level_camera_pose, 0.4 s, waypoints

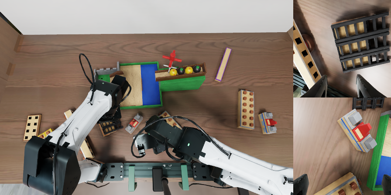R 6 662 91, -43 87 24, -24 -37 90, 77. L -192 685 154, -35 93 -10, 91 37 21, 33. Camera 806, -2 94 34, 100 2 0
R502666273457587524476463590077 L452671288465593490591537521033

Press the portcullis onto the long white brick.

R502666273457587524475463590077 L454675289456589493580543542032
